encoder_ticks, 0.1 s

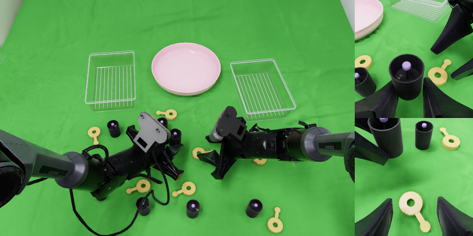R joints 15 121 -57 -82 -37 38, 384 -71 37, 29 71 -64, 93 -37 1, 50. L joints -35 119 -47 7 -38 -2, 380 7 60, 66 -56 -49, -66 -75 -4, 26. Camera 9 -25 688, 57 4 -82, 6 -100 0
2214,3425,1400,1118,1622,2479,50,1654,3406,1514,2130,1614,2023,26

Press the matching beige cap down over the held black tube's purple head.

2214,3425,1400,1118,1622,2479,50,1705,3374,1605,2365,1468,2009,13
